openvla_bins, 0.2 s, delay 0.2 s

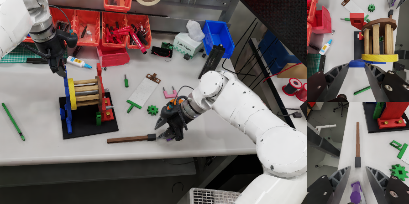R 23 113 956, -62 54 57, -19 -81 56, 37. L -302 -104 859, 4 55 83, 27 80 -54, 34. Camera 858, 18 -58 -79

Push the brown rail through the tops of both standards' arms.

125 131 131 128 128 128 111 128 128 128 128 128 128 0
